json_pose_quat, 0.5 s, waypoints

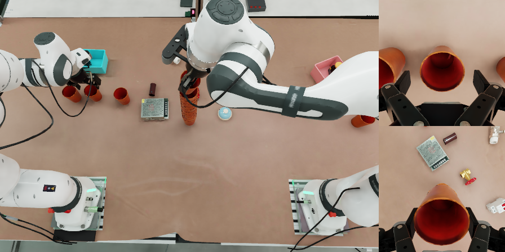R 349 40 391, 13 22 -97, 85 -53 -1, 69. L 483 530 94, 1 0 -100, 2 -100 0, 88. Camera -39 29 1061, 32 2 -95, 1 -100 -1
{"right": {"position": [0.349, 0.040, 0.391], "rotation": [0.064, -0.868, -0.480, -0.111], "gripper": 0.069}, "left": {"position": [0.483, 0.530, 0.094], "rotation": [0.001, 1.000, 0.011, 0.005], "gripper": 0.088}}

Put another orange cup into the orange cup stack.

{"right": {"position": [0.349, 0.041, 0.385], "rotation": [0.067, -0.867, -0.480, -0.112], "gripper": 0.029}, "left": {"position": [0.485, 0.530, 0.076], "rotation": [0.002, 1.000, 0.007, 0.005]}}
